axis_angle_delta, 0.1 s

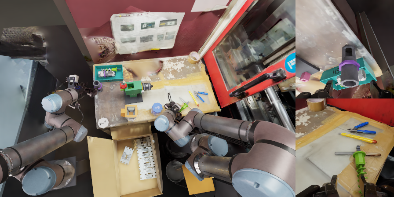R 272 -323 56, 38 -57 -73, -81 -59 3, 44. L 486 220 129, 57 -41 -71, 59 81 0, 70. Camera 63 10 982, 32 -15 -94, -17 -98 10

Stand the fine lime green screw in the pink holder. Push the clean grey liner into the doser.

right position: -2.8 1.1 -0.3; rotation: -0.97 -0.26 0.03 5.5; gripper: 4.4
left position: 0.0 0.0 0.0; rotation: 0.90 -0.43 0.05 0.1; gripper: 7.0
